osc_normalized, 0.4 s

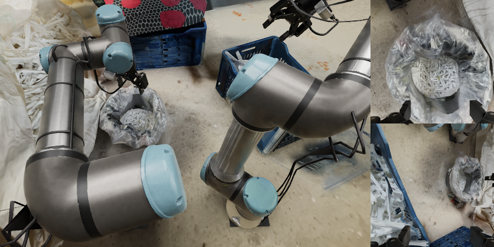R 490 -302 457, 0 58 -82, 0 82 58, 88. L 402 208 269, 0 0 -100, 40 92 -1, 87. Camera -172 16 934, 53 -2 -85, -2 -100 1

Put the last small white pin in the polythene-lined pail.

[0.000, 0.000, 0.000, 0.000, 0.000, 0.000, -1.00, 0.000, 0.000, 0.000, 0.000, 0.000, 0.000, -0.99]
